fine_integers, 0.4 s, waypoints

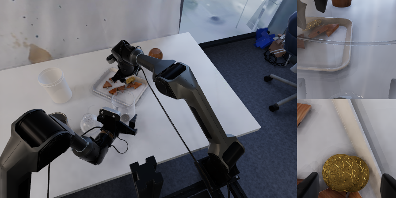R 504 -116 42, 26 -14 -96, 31 -92 22, 59. L 300 -44 53, 71 -61 -34, -65 -76 0, 82. Camera -119 -6 718, 56 -19 -81, -31 -95 0
50400,-11646,4198,28958,5087,3422,5858,30034,-4441,5258,21405,-8002,15124,8161

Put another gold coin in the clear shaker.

50716,-11413,2307,28841,5047,3596,5852,30058,-4461,5286,21398,-7994,15135,7210
